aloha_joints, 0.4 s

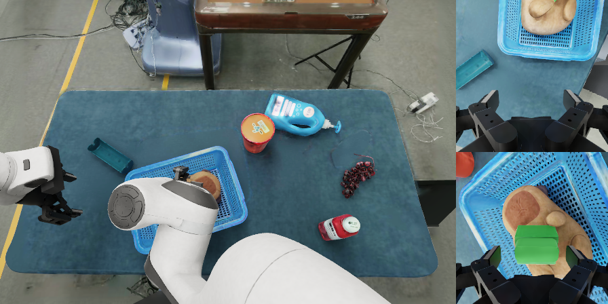R joints 3 10 42 -132 -38 144 128, 411 117 164, 30 -7 -95, -94 14 -31, 85. L joints 10 -29 11 -151 -4 124 41, 366 364 269, 6 -13 -99, -90 -43 0, 85. Camera 253 -31 859, 38 3 -92, 5 -100 -2
[0.168, -0.500, 0.193, -2.635, -0.061, 2.158, 0.718, 1.00, 0.055, 0.170, 0.736, -2.311, -0.666, 2.505, 2.237, 1.00]

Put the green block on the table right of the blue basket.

[0.168, -0.500, 0.193, -2.635, -0.061, 2.158, 0.718, 1.00, 0.106, 0.312, 0.662, -2.264, -0.814, 2.553, 2.336, 1.00]
